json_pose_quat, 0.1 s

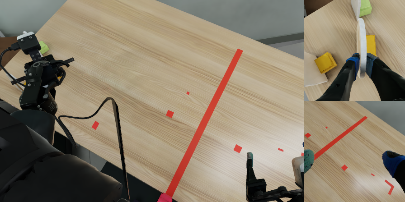R 246 -146 228, 76 48 -43, 60 -77 20, 95. L 230 480 74, 33 64 -69, 85 -52 -7, 6. Camera 44 14 675, 36 20 -91, 48 -88 0
{"right": {"position": [0.246, -0.146, 0.228], "rotation": [0.090, -0.779, -0.326, -0.528], "gripper": 0.095}, "left": {"position": [0.230, 0.480, 0.074], "rotation": [0.219, -0.810, -0.437, -0.325], "gripper": 0.006}}

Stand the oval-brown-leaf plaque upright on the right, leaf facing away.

{"right": {"position": [0.245, -0.147, 0.224], "rotation": [0.089, -0.781, -0.319, -0.530]}, "left": {"position": [0.230, 0.472, 0.085], "rotation": [0.211, -0.820, -0.419, -0.329], "gripper": 0.000}}
